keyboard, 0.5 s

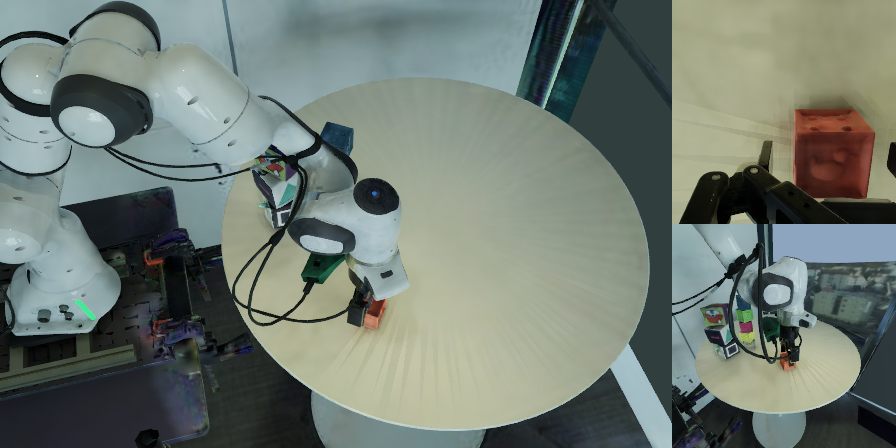R 58 1173 643, -1 100 0, 36 0 93, 88. Camera 1216, 0 81 58, 100 0 0

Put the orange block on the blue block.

> f2 x53
